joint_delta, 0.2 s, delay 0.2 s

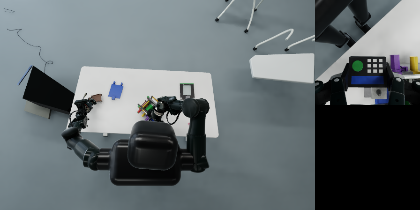R joints 111 -3 -39 86 60 6 -42, 247 -18 160, -26 24 -94, 69 72 -1, 54. L joints -29 34 -22 -35 86 8 -8, 462 517 31, 76 13 -64, 17 -98 0, 17. Camera 10 -45 1283, 31 0 -95, 2 -100 1

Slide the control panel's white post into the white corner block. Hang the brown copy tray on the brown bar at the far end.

R494527507465493516478460 L500500500500500500500483
